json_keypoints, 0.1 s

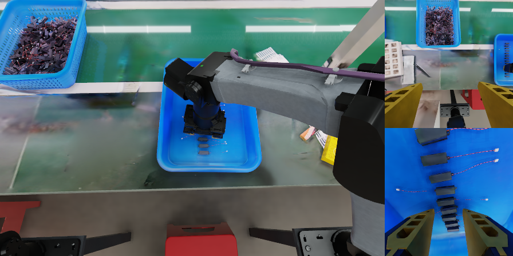R 288 -43 18, -1 -2 -100, -20 -98 2, 46. L 274 392 318, 50 -1 -87, 1 -100 2, 93. Camera 62 0 547, 41 -2 -91, -3 -100 1
{"right": {"points": [289.5, -41.4, 138.1, 294.9, -11.1, 17.5, 281.9, -75.6, 18.7]}, "left": {"points": [214.2, 393.5, 421.6, 274.4, 335.7, 318.6, 273.2, 448.7, 316.4]}}

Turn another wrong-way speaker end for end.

{"right": {"points": [289.5, -41.4, 138.1, 293.3, -19.3, 17.7, 283.6, -67.5, 18.5]}, "left": {"points": [214.1, 393.5, 421.7, 274.4, 335.6, 318.7, 273.2, 448.6, 316.5]}}
